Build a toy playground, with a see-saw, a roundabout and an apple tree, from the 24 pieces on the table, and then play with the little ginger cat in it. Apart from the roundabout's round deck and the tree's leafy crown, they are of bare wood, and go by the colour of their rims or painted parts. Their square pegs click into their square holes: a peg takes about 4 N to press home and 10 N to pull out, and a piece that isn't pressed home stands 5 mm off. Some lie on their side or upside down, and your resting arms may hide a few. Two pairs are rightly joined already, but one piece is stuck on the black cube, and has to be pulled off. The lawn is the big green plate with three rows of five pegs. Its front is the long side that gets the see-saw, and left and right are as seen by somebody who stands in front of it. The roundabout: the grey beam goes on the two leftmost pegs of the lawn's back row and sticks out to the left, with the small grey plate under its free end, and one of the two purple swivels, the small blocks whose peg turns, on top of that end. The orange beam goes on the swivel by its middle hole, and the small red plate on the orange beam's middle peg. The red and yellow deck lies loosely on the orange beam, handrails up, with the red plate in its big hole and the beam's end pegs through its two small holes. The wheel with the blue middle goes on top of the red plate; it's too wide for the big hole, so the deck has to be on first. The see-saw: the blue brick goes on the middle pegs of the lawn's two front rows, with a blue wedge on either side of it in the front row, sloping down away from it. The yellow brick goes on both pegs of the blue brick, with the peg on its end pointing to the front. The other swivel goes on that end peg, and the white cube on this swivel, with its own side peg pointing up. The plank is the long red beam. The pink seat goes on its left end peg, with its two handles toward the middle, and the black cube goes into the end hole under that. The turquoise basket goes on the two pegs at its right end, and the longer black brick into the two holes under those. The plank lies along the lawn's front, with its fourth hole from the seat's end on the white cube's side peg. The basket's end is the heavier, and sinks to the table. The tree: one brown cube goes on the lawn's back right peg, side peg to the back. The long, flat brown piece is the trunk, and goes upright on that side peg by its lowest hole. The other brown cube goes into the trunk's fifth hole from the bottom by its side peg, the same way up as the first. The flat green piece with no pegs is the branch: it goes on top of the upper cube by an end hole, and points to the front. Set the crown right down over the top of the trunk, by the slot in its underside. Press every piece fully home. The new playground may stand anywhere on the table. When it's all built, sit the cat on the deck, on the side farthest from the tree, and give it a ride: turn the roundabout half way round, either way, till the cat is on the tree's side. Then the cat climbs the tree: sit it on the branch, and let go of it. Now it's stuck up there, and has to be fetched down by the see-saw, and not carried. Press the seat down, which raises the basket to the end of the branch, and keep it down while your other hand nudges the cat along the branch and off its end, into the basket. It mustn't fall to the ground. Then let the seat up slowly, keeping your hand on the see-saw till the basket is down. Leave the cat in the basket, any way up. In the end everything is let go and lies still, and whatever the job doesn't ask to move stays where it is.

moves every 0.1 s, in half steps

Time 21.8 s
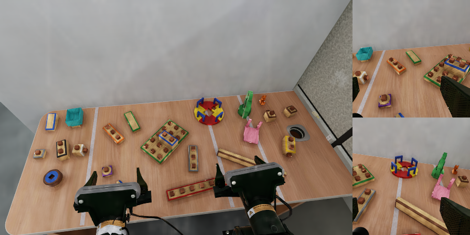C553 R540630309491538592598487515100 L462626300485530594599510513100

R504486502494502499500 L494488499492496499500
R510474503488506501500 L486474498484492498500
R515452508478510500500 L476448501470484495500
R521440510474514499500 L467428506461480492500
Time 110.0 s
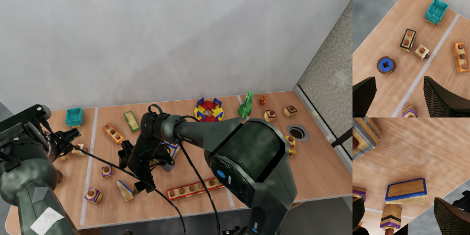C553 R463651303458587474555502417084 L420617308466587537574501567058

R501512490 L496496504
R503510490 L498496504
R503510490 L498496504
R503510490 L498496502
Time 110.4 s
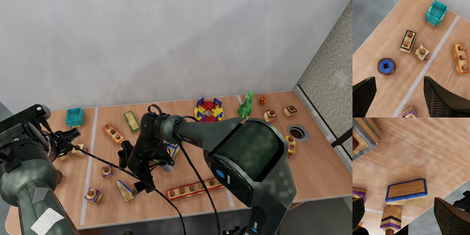C553 R463651303458587474555502417084 L420617308466586537574501567058

R503510490 L498496502
R503508490
R503506492
R502504496
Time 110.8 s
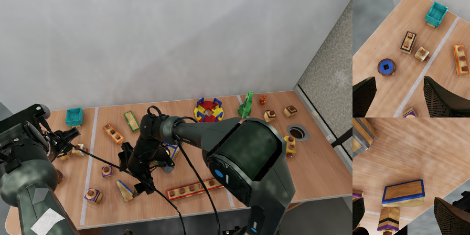C553 R463652302459587473555500417084 L420616309465586538574501567058

hold
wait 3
R493512493500498502500
R487524489498496502500
R481534486
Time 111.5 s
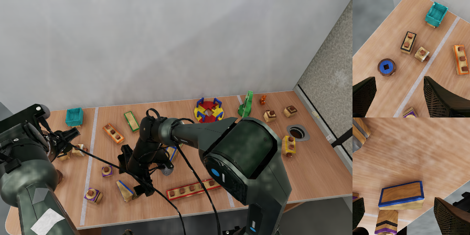C553 R462654300459586471556499417084 L420616308465586538574501567058

R479538486
R481534490
R483530492
R488520497
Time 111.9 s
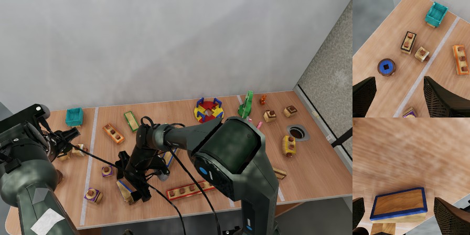C553 R460660298459586471556498417084 L420616309465586538574501567058

R492514497
R496506500502498502460
R498502500502498500460
R498500500502498500460
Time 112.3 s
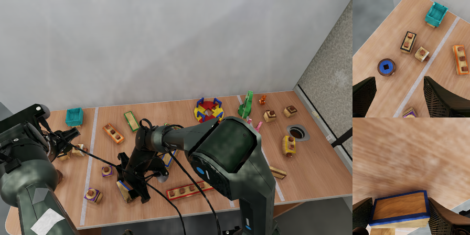C553 R459661298459586471556499417063 L420616309465586538574501567058

R498500500502500500460
R500500502502500500460
R500500502502500500460
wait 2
R500484500
R500468500
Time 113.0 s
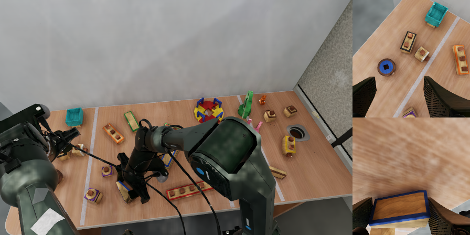C553 R459661298459586471556499417063 L420616309465586538574501567058

R505442507512492501490
R511422511522484502490
R514422524542468505490
R516432534558458506490
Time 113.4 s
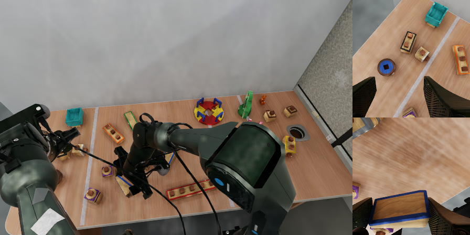C553 R461651300460590480564511424063 L420616309465586538574501567058

R514456538568448507490
R508474541573444512490
R506488537573442512490
R502490532571440512490
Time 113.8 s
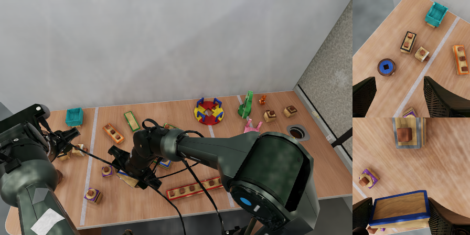C553 R463648305458591501581538456063 L420616309465586538574501567058

R499488528571438510490
R497486526572438508490
R495482524574438506490
R494480521574438506490
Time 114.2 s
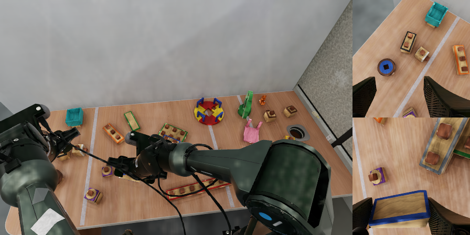C553 R464648308452585519587549502063 L420616309465586538574501567058

R492478517576438504490
R492478515576438502490
R491476511576440500490
R489476507576442500490
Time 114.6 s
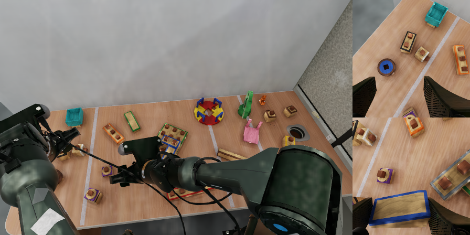C553 R464648309443575532579539548063 L420616309465586538574501567058

R486480500578442502490
R485484494578442502490
R482502480570446506490
R479520468561446509490
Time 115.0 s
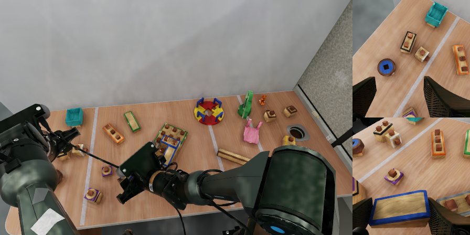C553 R463647308433562539561517578063 L420616309465586538574501567058

R482536460545454511490
R483542456533462512490
R485536470521476510490
R488530485513486507490
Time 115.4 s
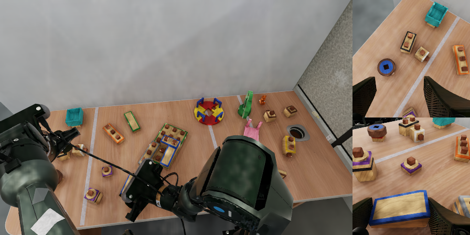C553 R461657301422552534541502591063 L420616309465586538574501567058

R490518497507494507490
R494512499504496504490
R496506500
R496504500
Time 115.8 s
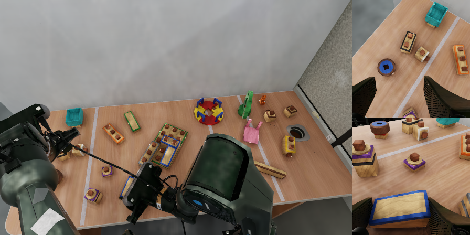C553 R461659300421551534539501592063 L420616309465586538574501567058

R496502502
R496502502
R496502504
R498504502
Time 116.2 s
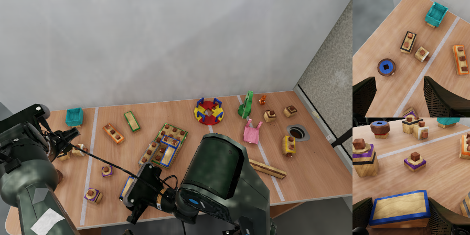C553 R460660300420550534539501592063 L420616309465586538574501567058

R498504502
R498504502
R500504502
R500504502
R500504502
